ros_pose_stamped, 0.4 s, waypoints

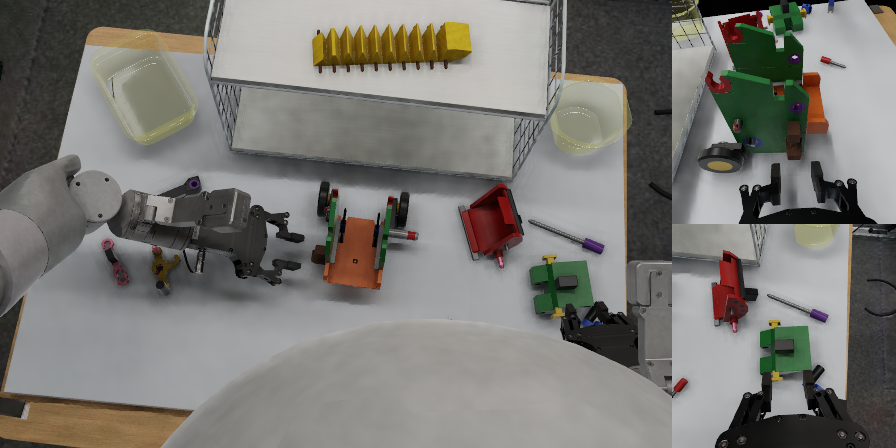R 325 -238 97, 69 14 -71, 19 -98 -2, 30. L 379 125 47, 4 -87 -50, -100 -1 -5, 29. Camera 96 34 1021, 32 4 -95, 11 -99 0
right_pose: {position: {x: 0.3247, y: -0.2377, z: 0.0970}, orientation: {x: -0.921, y: -0.085, z: -0.378, w: 0.044}}
right_gripper: {position: 0.0297}
left_pose: {position: {x: 0.3791, y: 0.1245, z: 0.0473}, orientation: {x: 0.607, y: -0.616, z: 0.372, w: 0.337}}
left_gripper: {position: 0.0289}

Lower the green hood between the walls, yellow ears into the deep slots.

right_pose: {position: {x: 0.3491, y: -0.2321, z: 0.0713}, orientation: {x: -0.920, y: -0.078, z: -0.381, w: 0.042}}
right_gripper: {position: 0.0308}
left_pose: {position: {x: 0.3793, y: 0.0989, z: 0.0340}, orientation: {x: 0.596, y: -0.625, z: 0.366, w: 0.346}}
left_gripper: {position: 0.0294}
